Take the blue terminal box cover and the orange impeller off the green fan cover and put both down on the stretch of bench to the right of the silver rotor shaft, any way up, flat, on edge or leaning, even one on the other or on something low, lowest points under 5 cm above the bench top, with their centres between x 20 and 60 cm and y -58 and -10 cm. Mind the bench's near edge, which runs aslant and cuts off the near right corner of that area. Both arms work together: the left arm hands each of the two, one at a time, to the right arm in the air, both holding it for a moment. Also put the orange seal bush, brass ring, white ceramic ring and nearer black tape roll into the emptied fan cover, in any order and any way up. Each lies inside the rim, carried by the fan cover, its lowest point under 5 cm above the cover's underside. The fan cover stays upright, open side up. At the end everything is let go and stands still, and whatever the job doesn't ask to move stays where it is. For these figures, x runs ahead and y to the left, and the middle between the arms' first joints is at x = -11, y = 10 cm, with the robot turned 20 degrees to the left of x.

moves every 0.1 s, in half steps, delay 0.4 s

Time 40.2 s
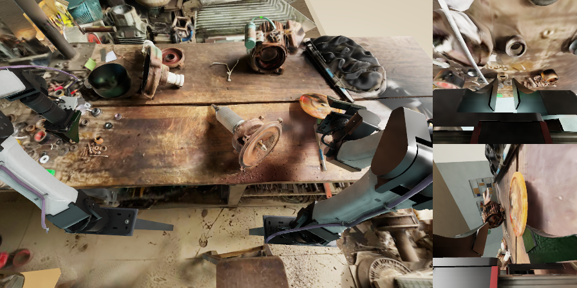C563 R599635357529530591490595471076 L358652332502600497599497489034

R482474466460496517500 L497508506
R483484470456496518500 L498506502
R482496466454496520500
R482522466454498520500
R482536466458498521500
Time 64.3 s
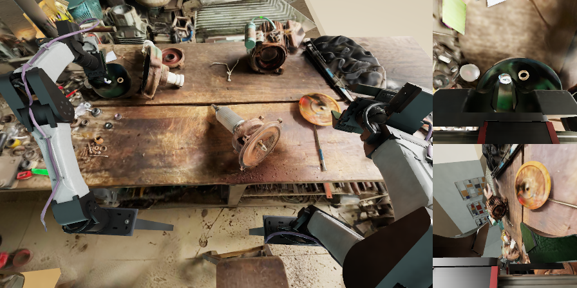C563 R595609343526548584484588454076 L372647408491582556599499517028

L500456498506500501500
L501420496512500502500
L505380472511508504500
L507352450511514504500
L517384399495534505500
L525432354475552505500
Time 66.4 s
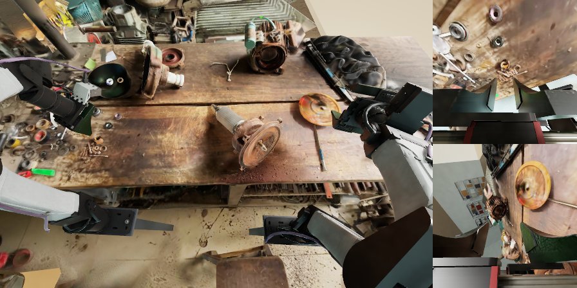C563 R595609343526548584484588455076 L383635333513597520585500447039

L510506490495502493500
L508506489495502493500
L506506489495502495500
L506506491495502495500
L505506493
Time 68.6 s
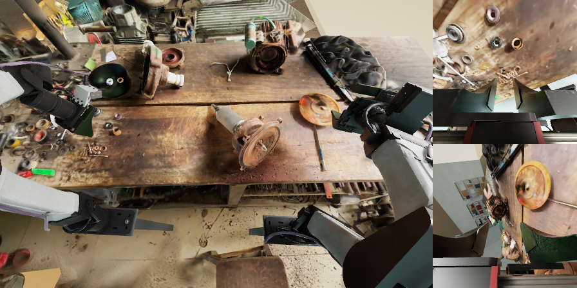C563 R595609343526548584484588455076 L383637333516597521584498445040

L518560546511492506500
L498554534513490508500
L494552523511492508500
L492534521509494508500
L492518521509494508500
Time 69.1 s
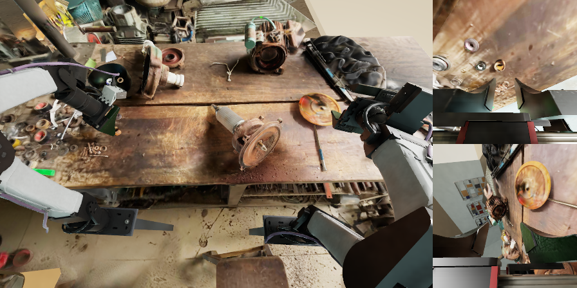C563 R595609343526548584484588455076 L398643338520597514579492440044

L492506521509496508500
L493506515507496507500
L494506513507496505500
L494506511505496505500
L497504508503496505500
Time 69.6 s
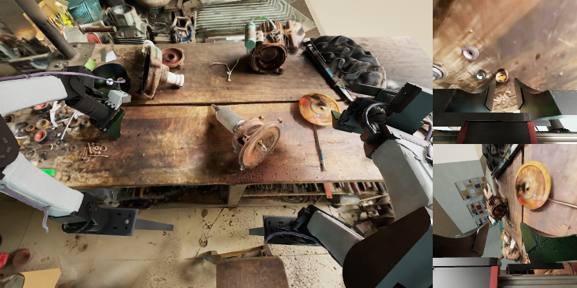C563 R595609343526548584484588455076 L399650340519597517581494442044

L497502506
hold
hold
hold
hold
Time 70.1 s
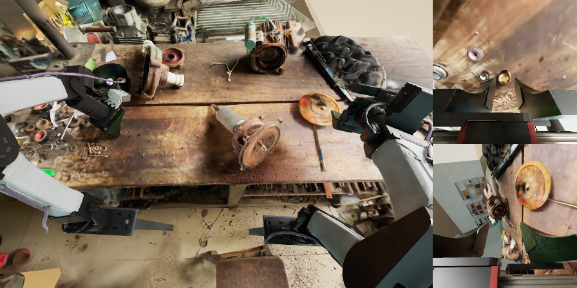C563 R595609343526548584484588455076 L398651342517597520582498443044

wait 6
L502500498500502500460
L502500498500502500460
L502500498500502500472
L502500498500502500474
L500500498500502500474
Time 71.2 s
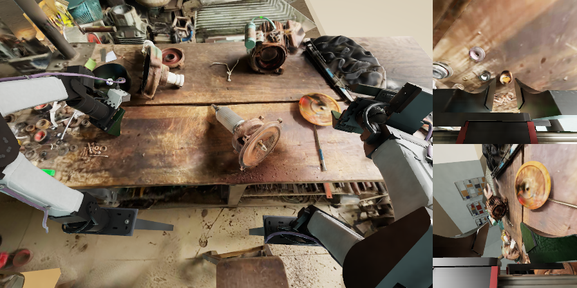C563 R595609343526548584484588455076 L397651342515597520583498444044

L500500498500500500474
L500468498
L500438500
L492400533511488498490
L481366568523476496490
L470352606536458494490
L464356619540446491490
L455378630541440489490
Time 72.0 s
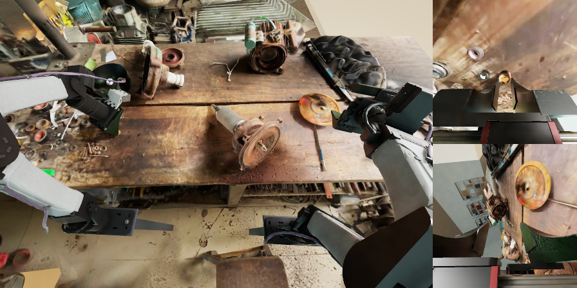C563 R595609343526548584484588455076 L397651341516597519583498444026

L448406637537436487490
L445446644533438488490
L439466653535438488490
L435476665538442491490
L431474674544444494490
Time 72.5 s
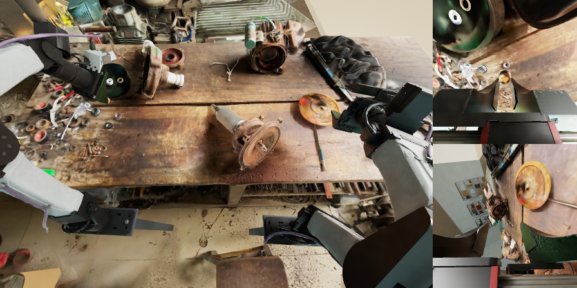C563 R595609343526548584484588455076 L394627361512590541592506460026

L429482676543446496490
L429488672543448496490
L438516637531458498490
L446542604521466498490
L455554567510476500490
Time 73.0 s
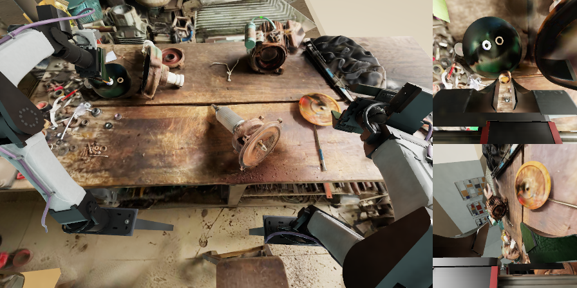C563 R595609343526548584484588455076 L387627390502583556600502494026

L462554550506484499490
L466534540510488502490
L467514537514490503490
L467488535516490503490
L467480533518490503490
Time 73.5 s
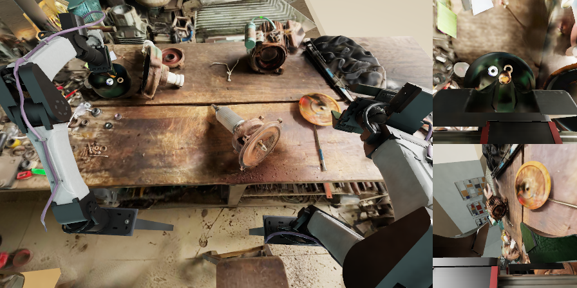C563 R595609343526548584484588455076 L382639407494580560599499512026

L468482529514492503490
L469482527513492505490
L469484525511492504490
L469480525513492505490
L471482523511492504490
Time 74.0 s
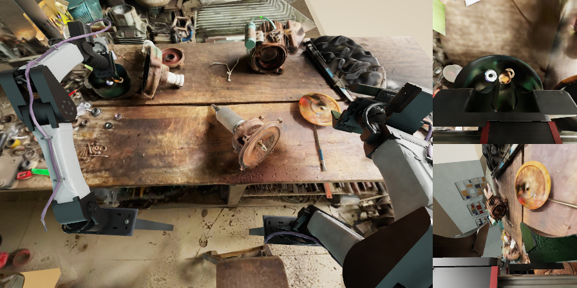C563 R595609343526548584484588455076 L381647409494581558599498513026

L478484518510494502490
L489486514508496501490
L501490508
L504496503
L506496499
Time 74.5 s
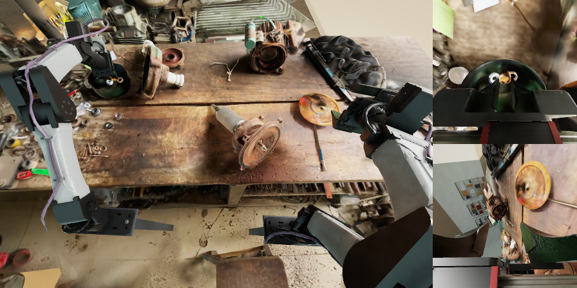C563 R595609343526548584484588455076 L379647410491579560599499515026

L506498499
L507498497
L505498497
L503498496
L503498496
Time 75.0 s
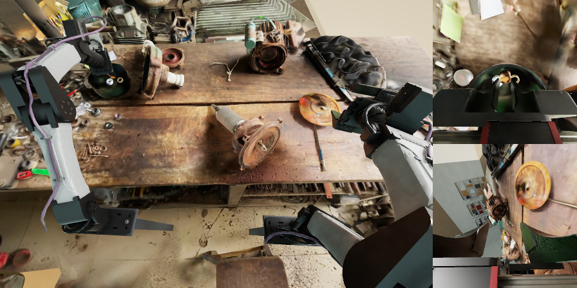C563 R595609343526548584484588455076 L377646412489577563598499518026

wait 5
L500496500
L500492500
L500492500
L500492502500502500514
L500494500500502500511
L502492502500502500510
L502492502
L502492502
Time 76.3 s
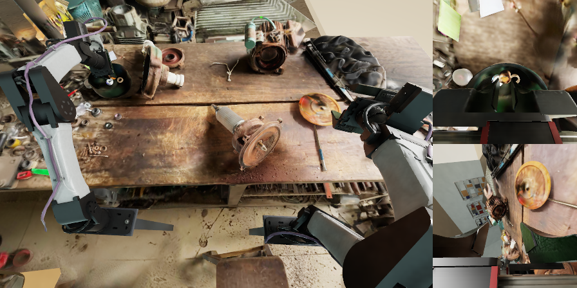C563 R595609343526548584484588455076 L377646412489578562598499518026

L500492502
L501460496506500501500
L502430490508500501500
L490392466510502502500
L480360445509504504500
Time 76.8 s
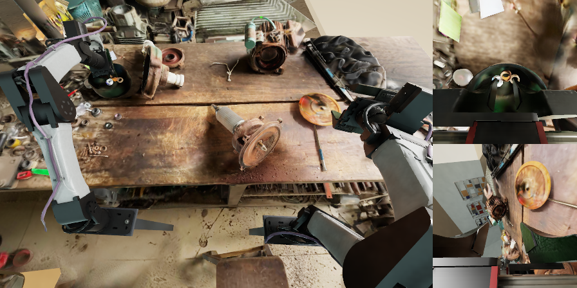C563 R595609343526548584484588455076 L377646412489577563598499518037

L451382401494510501500
L422424372478514498500
L404482340460518495500
L405522324449520492500
L420534316443526491500
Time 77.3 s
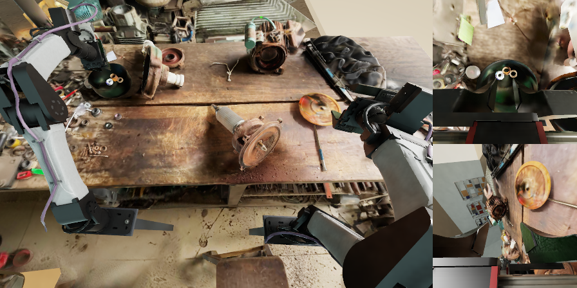C563 R595609343526548584484588455076 L377634410489574566599500517037

L432522319445528490500
L436508319449530489500
L433492325453530489500
L430498330461528491500
L431518333465526489500
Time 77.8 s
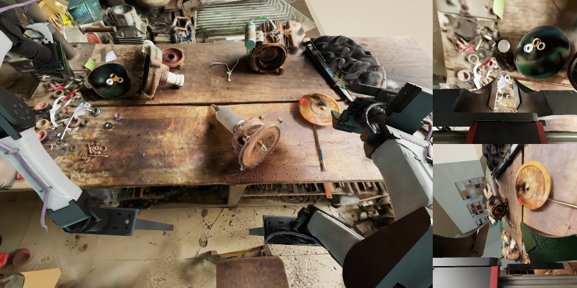C563 R595609343526548584484588455076 L353622383491585552599503512037

L447558348474520487500
L460580362480518486500
L477570404490514490500
L480550445501514496500
L489522482508512499500
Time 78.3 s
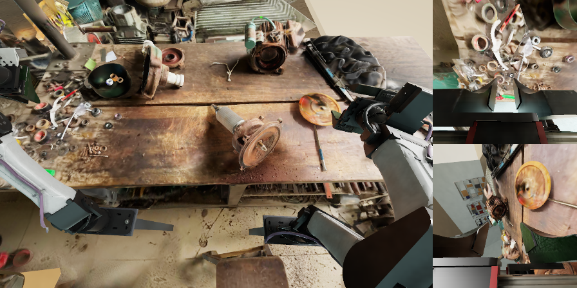C563 R595609343526548584484588455076 L334622356495594533600505503037

L501504496510510500500
L506496501508506499500
L511496498507504497500
L513500494503502494500
L516502493501502494500
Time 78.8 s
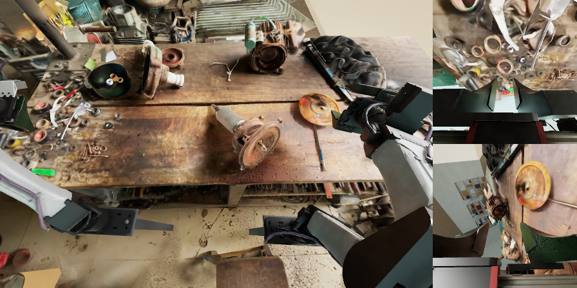C563 R595609343526548584484588455076 L327636335502598522600499497037

L511502494
L507500495
L505498497
L503500496
hold
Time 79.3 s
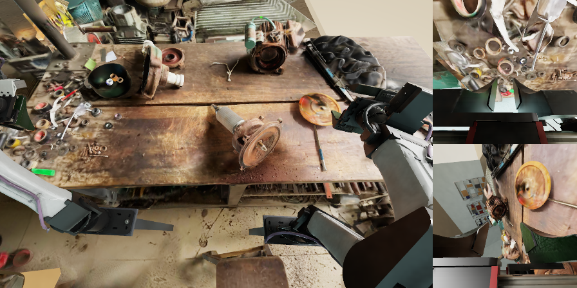C563 R595609343526548584484588455076 L327636336502597525600500495037

hold
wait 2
L500500500500500500535
L500500500500500500535
L498500500500500500522
hold
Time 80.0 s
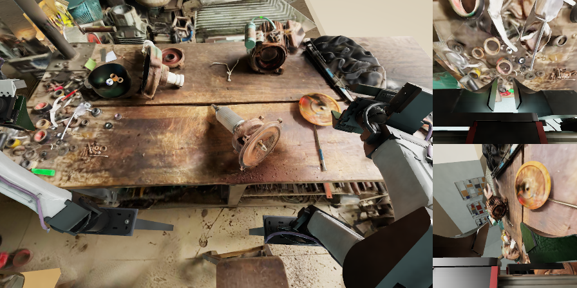C563 R595609343526548584484588455076 L327635336503597525600499495037

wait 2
L498528500
L496558499
L498576500
L493574507
L488562512
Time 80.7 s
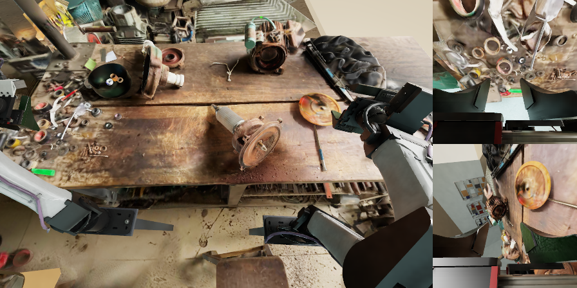C563 R595609343526548584484588455076 L327636336503597525600499495072

L488558512
L490546510
L493536507
L495530505
L498530502
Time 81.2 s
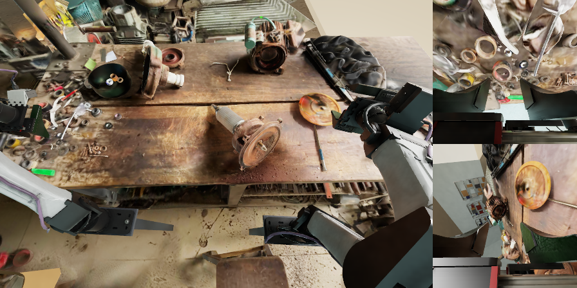C563 R595609343526548584484588455076 L328646334503597525600498495072

L500532500
L500530498497500495500
L502530498497500495500
L503528496497500495500
L505520497
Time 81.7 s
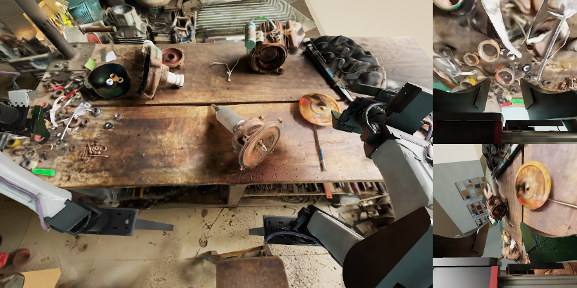C563 R595609343526548584484588455076 L327647335501596527600500495072

L502508498
hold
hold
hold
L500498500500500500460
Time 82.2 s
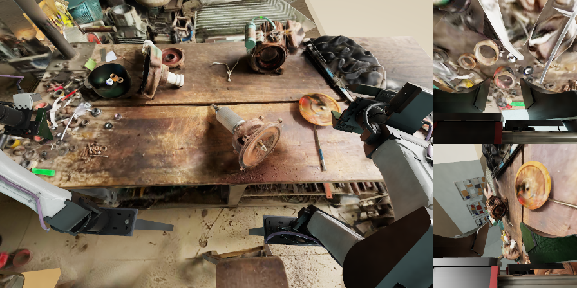C563 R595609343526548584484588455076 L327651335503597525600499495072

L500498500500500500460
L500498500500500500460
L500500500500500500460
L500500500500500500460
L500498500500500500460
hold
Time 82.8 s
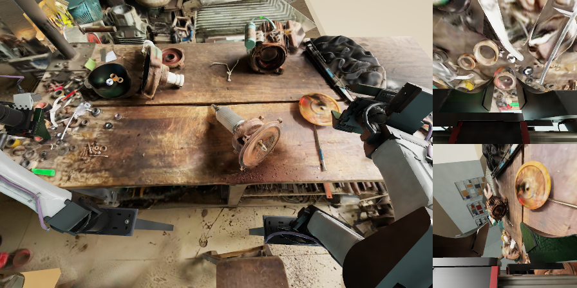C563 R595609343526548584484588455076 L327651335503597526600498495051

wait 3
L500468502
L502438502
L519404528504496501490
L542378548508492501490
L574372573512488500490
L603368592516486499490
L614370607520482500490
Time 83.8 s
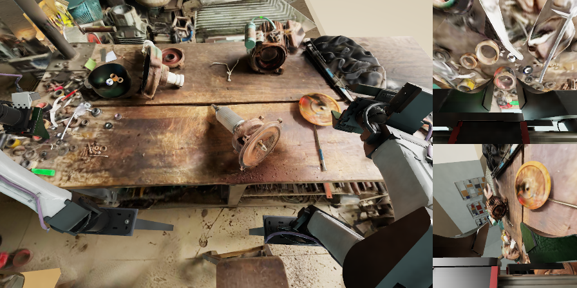C563 R595609343526548584484588455076 L327648336503597526600499495051

L612372608522478502490
L610392608522476502490
L608412608520474502490
L604438607518474503490
L598460608515474505490
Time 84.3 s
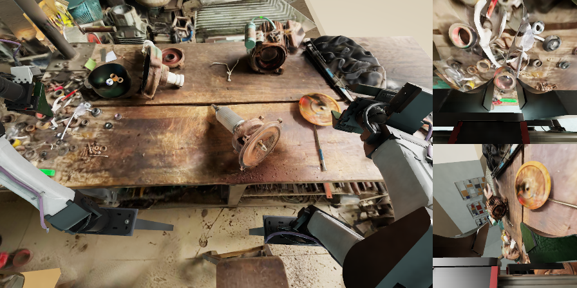C563 R595609343526548584484588455076 L337634350502595531600499497051

L594490609511474504490
L589510614511474504490
L580524617511474504490
L574524617513474506490
L545542598509478506490
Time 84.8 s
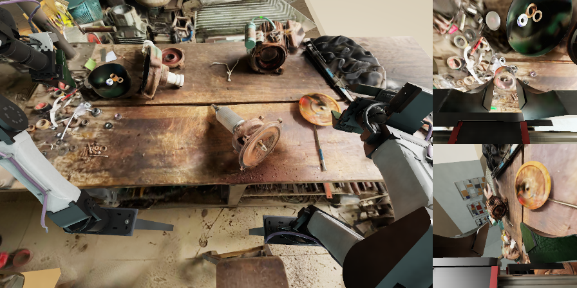C563 R595609343526548584484588455076 L362621374500590543600498505051

L523566571501482506490
L503580541495484505490
L493580529495486505490
L490558523499490506490
L491538525503492507490
